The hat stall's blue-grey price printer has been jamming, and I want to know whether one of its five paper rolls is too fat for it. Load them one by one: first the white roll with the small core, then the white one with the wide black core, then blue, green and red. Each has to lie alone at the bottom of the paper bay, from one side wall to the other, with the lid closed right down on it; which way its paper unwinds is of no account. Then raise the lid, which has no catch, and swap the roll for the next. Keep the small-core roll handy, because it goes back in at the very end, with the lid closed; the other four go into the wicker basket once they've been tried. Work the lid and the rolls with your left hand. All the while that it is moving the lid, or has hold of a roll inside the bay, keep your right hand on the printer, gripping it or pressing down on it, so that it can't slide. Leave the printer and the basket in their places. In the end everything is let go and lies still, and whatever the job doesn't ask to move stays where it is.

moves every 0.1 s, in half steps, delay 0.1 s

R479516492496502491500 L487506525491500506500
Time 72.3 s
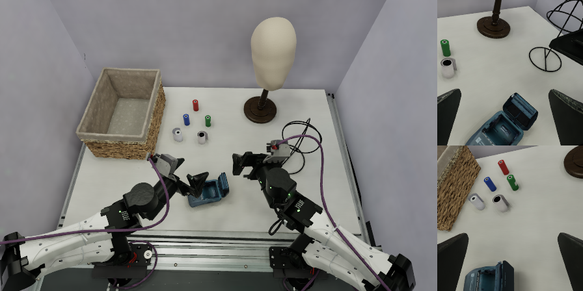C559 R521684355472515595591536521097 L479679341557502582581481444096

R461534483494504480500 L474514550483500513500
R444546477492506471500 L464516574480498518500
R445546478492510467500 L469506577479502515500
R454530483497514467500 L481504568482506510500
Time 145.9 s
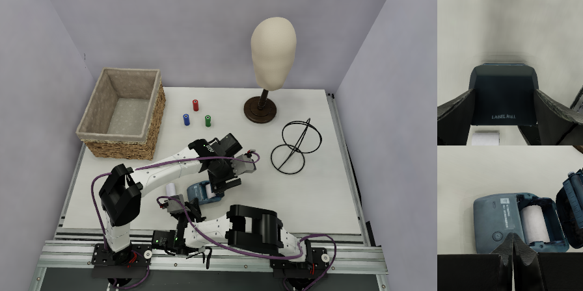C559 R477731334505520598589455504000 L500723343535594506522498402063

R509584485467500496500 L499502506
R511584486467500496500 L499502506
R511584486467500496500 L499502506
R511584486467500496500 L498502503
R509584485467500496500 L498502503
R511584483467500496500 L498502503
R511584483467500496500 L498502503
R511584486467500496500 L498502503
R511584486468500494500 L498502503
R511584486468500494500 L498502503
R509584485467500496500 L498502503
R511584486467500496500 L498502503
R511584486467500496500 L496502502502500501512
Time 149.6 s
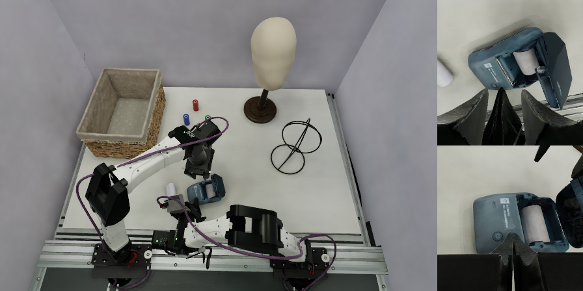C559 R477731334505520598589455504000 L481719348510598519599493486034

R511584483467500496500 L510546473502438504500
R511584483467500496500 L538532476510446506500
R509584485467500496500 L558528475513454510500
R511584486465500495500 L566524477508466514500
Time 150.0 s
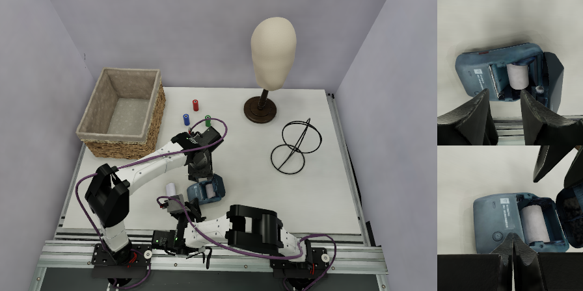C559 R477731334505520598589455504000 L486722348506596527599491509034

R511584486465500495500 L564520488502472515500
R509584485467500496500 L533518488496478514500
R511584483467500496500 L498518480492482516500
R511584483467500496500 L473520472489486517500
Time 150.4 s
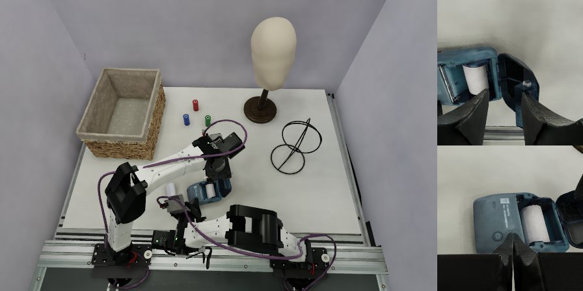C559 R477731334505520598589455504000 L499722350505594533598489516034

R511584486466500493500 L455526463491490515500
R511584486467500496500 L449532461490494513500
R511584486467500496500 L442536457491494511500
R509584485467500496500 L443528460492494509500
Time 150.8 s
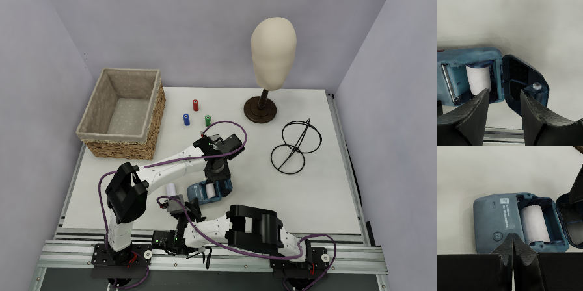C559 R477731334505520598589455504000 L495726348501595531598493518034

R509584485467500496500 L454512467495494504500
R509584485467500496500 L466510475497494501500
R509584485466500493500 L473518476498496499500
R511584486466500493500 L474526477498496499500
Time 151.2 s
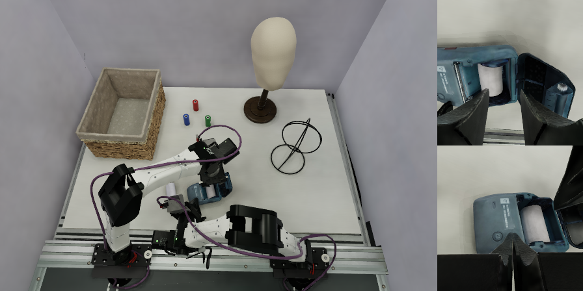C559 R477731334505520598589455504000 L493727347503595532598491518034

R509584485467500496500 L476528478498496499500
R509584485467500496500 L478524479498496499500
R511584483467500496500 L479516477
R509584485467500496500 L479510477496496502500
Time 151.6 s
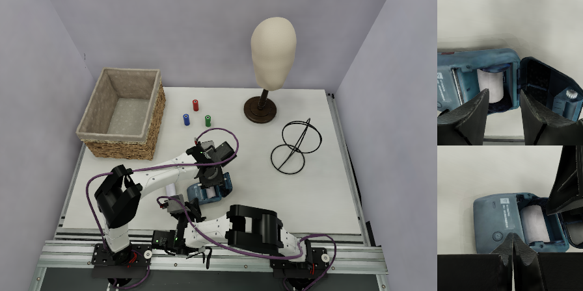C559 R477731334505520598589455504000 L493730347506594534598487518034

R511584486467500496500 L477508476495496504500
R511584486466500493500 L475508475494496506500
R509584485467500496500 L472510473493496507500
R511584483465500495500 L470510472492496509500
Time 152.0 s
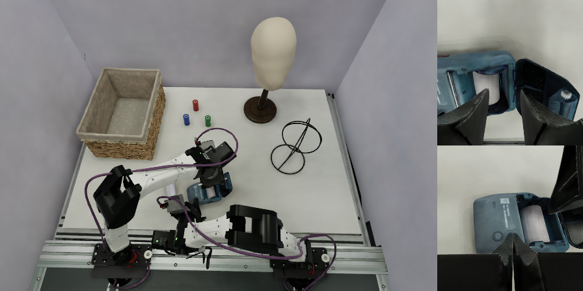C559 R477731334505520598589455504000 L493730347507593535597486518034

R509584485467500496500 L474510474493496507500
R511584486468500494500 L479506480494496506500
R511584486467500496500 L486506484495496504500
R509584485467500496500 L492504490
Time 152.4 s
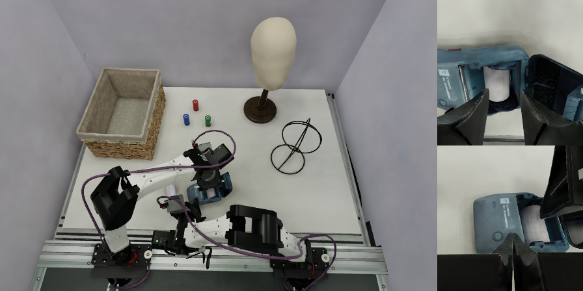C559 R477731334505520598589455504000 L490731345504594533597489520034

R509584485465500495500 L499502494
R509584485467500496500
R509584485467500496500
R509584485467500496500
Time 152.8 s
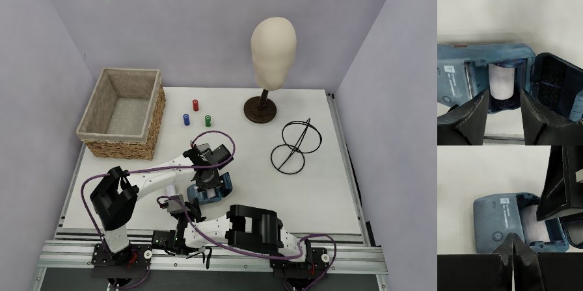C559 R477731334505520598589455504000 L490731344503595533597490521034

R509584485467500496500
R509584485465500495500 L500514500498502503500
R509584485467500496500 L498526499496502507500
R509584485467500496500 L498528499496502507500
R511584483467500496500 L497536498494502510500
R509584485466500493500 L498542496493502512500
R511584486465500495500 L496546495493502512500
R511584486467500496500 L498540496494502510500
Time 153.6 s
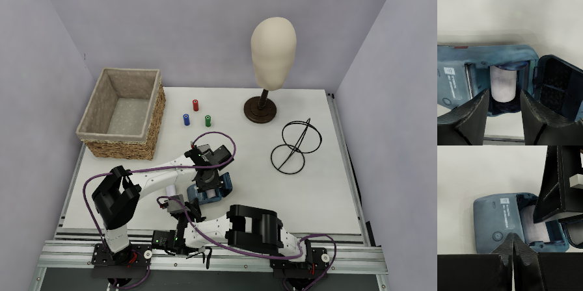C559 R477731334505520598589455504000 L489733344501595531597492521034

R509584485467500496500 L500534496496500507500
R511584483467500496500 L503536495497500505500
R509584485466500493500 L506540494497500505500
R511584486466500493500 L505540496
